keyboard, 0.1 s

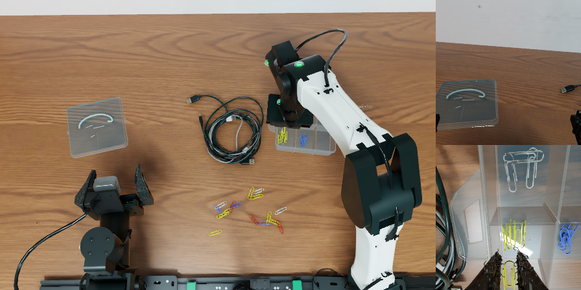R 135 827 350, -1 100 4, 99 1 -12, 7. L -238 731 200, -11 13 99, 99 -2 11, 86. Camera 897, -3 94 34, 100 3 0

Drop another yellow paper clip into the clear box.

R> f1 x7
